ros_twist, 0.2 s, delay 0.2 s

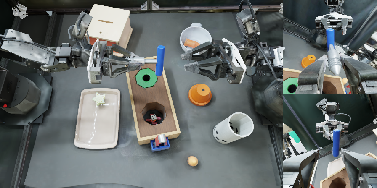R 2 -90 276, -1 100 2, 87 2 -50, 42. L 8 32 265, 2 -100 -5, -87 -4 49, 23. Camera -249 1 696, 37 4 -93, 2 -100 -4

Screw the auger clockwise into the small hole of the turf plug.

right_twist: {linear: {x: 0.003, y: 0.000, z: -0.002}, angular: {x: 0.00, y: 0.00, z: 0.00}}
right_gripper: {position: 0.042}
left_twist: {linear: {x: 0.004, y: 0.004, z: -0.003}, angular: {x: 0.02, y: -0.01, z: -0.01}}
left_gripper: {position: 0.001}
